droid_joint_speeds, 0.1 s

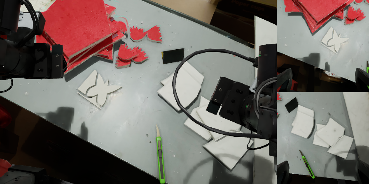R joints 14 78 90 -79 3 20, 280 -172 278, 40 4 -92, -10 -99 -9, 93. L joints 8 73 82 -79 4 -9, 259 254 253, 35 -2 -94, 26 -96 12, 91. Camera 63 -24 800, 34 10 -94, 28 -96 0

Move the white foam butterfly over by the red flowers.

[0.72, 0.61, 0.11, 0.20, 0.07, 1.49, 0.25, -0.10, 0.03, -0.56, 0.30, 0.09, -1.25, 0.32]
